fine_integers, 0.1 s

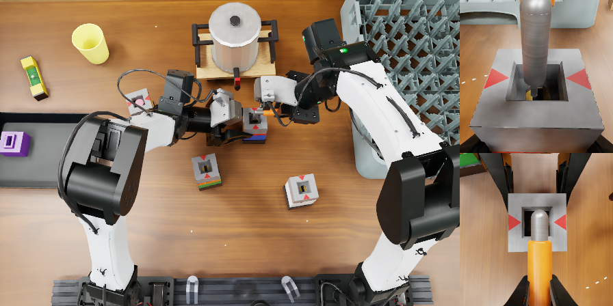R 370 -81 130, 3 45 -89, 100 0 4, 15. L 369 -12 61, 4 -93 -36, -100 -3 -1, 52. Camera 33 24 898, 30 0 -95, -1 -100 -1
36973,-8100,13027,-19622,-19906,-5079,1479,36925,-1152,6056,14994,-14597,10430,5245

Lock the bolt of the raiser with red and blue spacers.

36826,-8184,11564,-19656,-19763,-4526,0,36826,-1074,5862,15040,-14610,10386,4230
